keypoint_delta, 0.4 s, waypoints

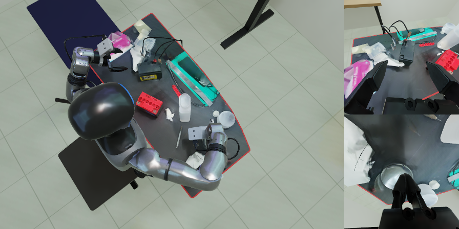R 151 849 109, -4 100 -1, -6 1 100, 0. L -212 733 420, 79 57 23, 32 -5 -95, 82. Camera 905, 0 97 24, 100 0 0

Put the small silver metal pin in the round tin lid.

R521508490499500499499500499 L500500500
